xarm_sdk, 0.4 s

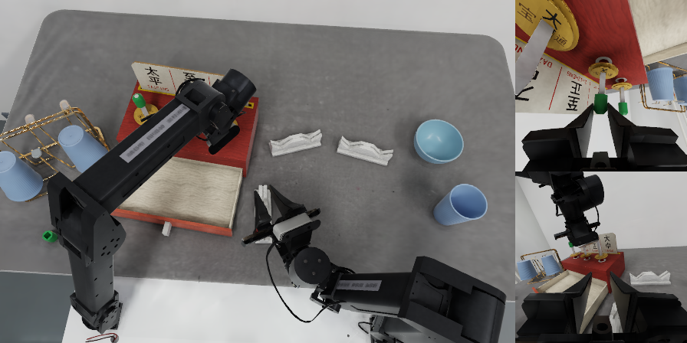R 247 -27 161, 88 47 -2, 46 -86 -20, 32. L 429 164 197, 55 52 -66, -73 67 -9, 22. Camera -1 -8 876, 38 0 -92, 5 -100 2
right.set_servo_cartesian([247.0, -26.8, 160.7, -96.8, -78.1, -55.0])
right.set_gripper_position(303)
left.set_servo_cartesian([428.9, 164.3, 197.1, -172.5, 48.6, -126.9])
left.set_gripper_position(209)

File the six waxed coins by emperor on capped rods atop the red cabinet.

right.set_gripper_position(317)
left.set_servo_cartesian([428.8, 164.0, 196.8, -172.4, 48.4, -126.8])
left.set_gripper_position(355)
